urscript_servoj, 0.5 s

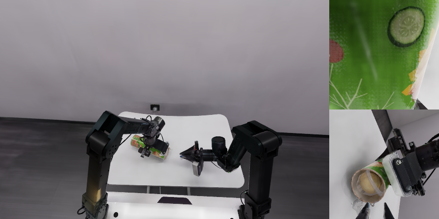R joints 23 117 24 64 -58 -97, 253 -46 101, 11 96 -26, 37 20 91, 15. L joints -32 116 68 -33 -11 81, 328 127 43, 17 7 -98, -91 40 -13, 69. Camera -113 57 886, 64 -1 -77, 1 -100 2
servoj([0.4013, 2.0455, 0.4243, 1.1191, -1.0106, -1.6959]) # right
rq_move(212) # right
servoj([-0.5591, 2.0175, 1.1807, -0.5783, -0.1863, 1.4134]) # left
rq_move(56) # left

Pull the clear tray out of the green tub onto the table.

servoj([0.6310, 2.1874, 0.5614, 1.2968, -0.8149, -1.7164]) # right
rq_move(213) # right
servoj([-0.4172, 1.9072, 1.0940, -0.7275, -0.0582, 1.3688]) # left
rq_move(176) # left
